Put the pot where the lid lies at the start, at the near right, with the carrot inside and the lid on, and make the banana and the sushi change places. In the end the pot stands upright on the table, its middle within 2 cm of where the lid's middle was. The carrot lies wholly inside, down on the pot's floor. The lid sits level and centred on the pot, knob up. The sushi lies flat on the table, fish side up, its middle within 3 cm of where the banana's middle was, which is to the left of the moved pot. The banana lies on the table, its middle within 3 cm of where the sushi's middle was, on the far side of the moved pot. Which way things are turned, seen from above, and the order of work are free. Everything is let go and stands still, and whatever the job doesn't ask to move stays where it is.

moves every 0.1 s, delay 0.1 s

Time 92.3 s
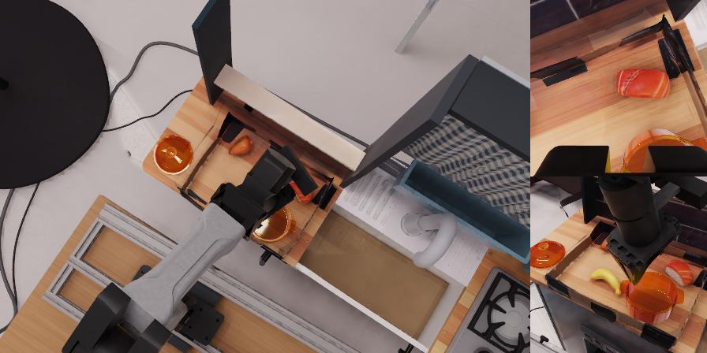C582 R498732270523594525557508418004

R503499499
R503499499
R503499499
R502499499
hold
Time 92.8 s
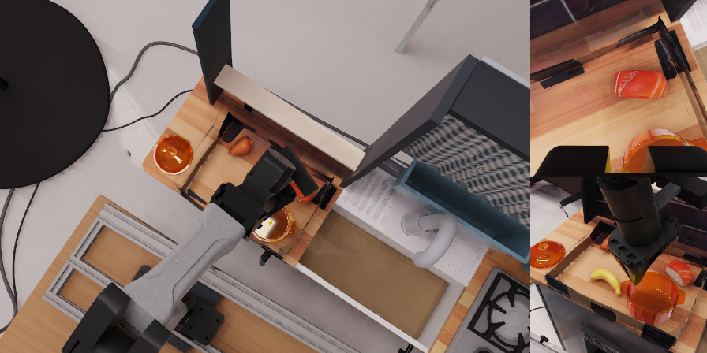C582 R499731270524594524556507417004

hold
hold
hold
R500499500501500500527
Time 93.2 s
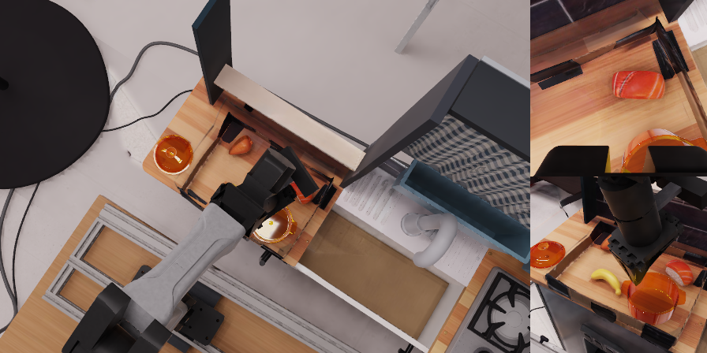C582 R499731270525594524555506417004

R500499500501500500527
R500499500501500500522
hold
hold
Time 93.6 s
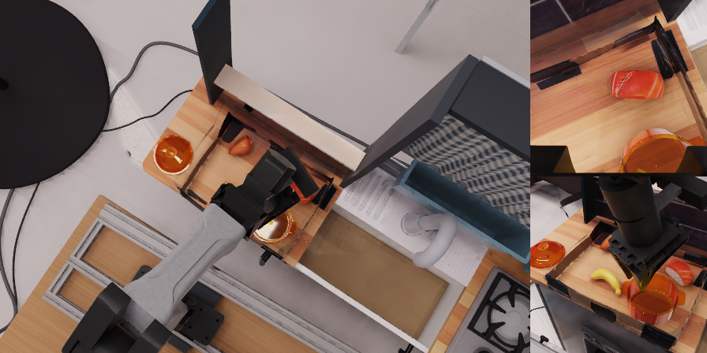C582 R499732270525594523555506417030

R500499501
hold
R499498501
R499498501
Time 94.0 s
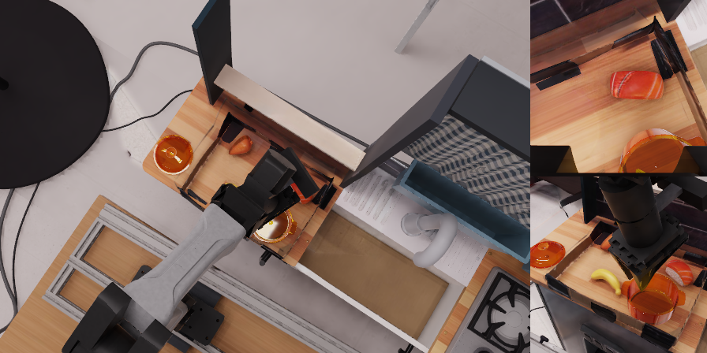C582 R499732270525594524555506417030

hold
R504482506503499498500
R509465512505499495500
R512442514506502495500
